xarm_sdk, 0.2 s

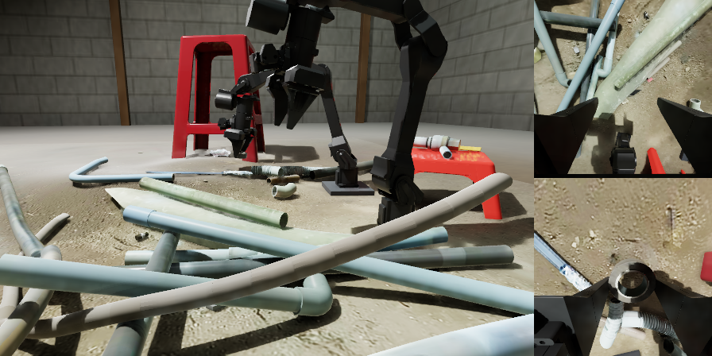R 364 -312 114, 15 -4 -99, -30 -95 0, 55. L 252 239 254, 21 4 -98, 18 -98 0, 85. Camera 310 861 284, -4 -98 -22, -100 4 0
right.set_servo_cartesian([363.7, -311.6, 114.2, -179.8, -8.7, -17.8])
right.set_gripper_position(547)
left.set_servo_cartesian([252.5, 238.5, 253.6, 179.8, -12.3, 10.6])
left.set_gripper_position(844)

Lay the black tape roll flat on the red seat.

right.set_servo_cartesian([358.7, -310.2, 138.8, -179.8, -8.7, -17.8])
right.set_gripper_position(144)
left.set_servo_cartesian([252.5, 238.7, 253.5, 179.8, -12.3, 10.5])
left.set_gripper_position(846)
